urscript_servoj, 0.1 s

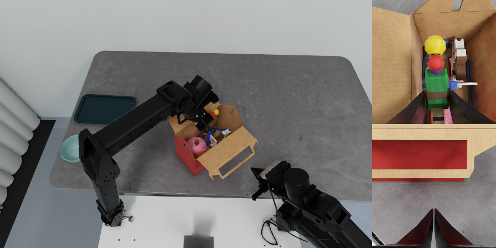R joints 43 6 20 -46 4 2, 146 -188 119, 65 52 -55, 62 -79 0, 0. L joints -46 101 98 -58 3 7, 303 -12 192, 28 -37 -88, -79 -61 0, 23. Camera -137 34 872, 53 2 -85, 3 -100 -1
servoj([0.7515, 0.1102, 0.3541, -0.8088, 0.0775, 0.0394]) # right
rq_move(255) # right
servoj([-0.7955, 1.7662, 1.7170, -1.0154, 0.0607, 0.1296]) # left
rq_move(189) # left

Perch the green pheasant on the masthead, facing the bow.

servoj([0.7517, 0.1106, 0.3541, -0.8088, 0.0795, 0.0394]) # right
servoj([-0.7955, 1.7668, 1.7170, -1.0154, 0.0626, 0.1307]) # left
rq_move(223) # left
